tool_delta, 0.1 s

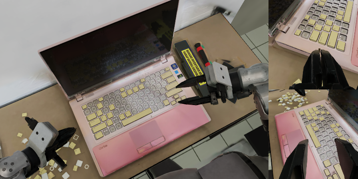R 115 528 207, -91 41 -6, -7 0 100, 34. L -163 602 131, 59 51 62, 72 0 -69, 1. Camera 671, 0 92 38, 100 0 0

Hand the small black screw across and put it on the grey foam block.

R480484549529506489501 L523549525486500509499
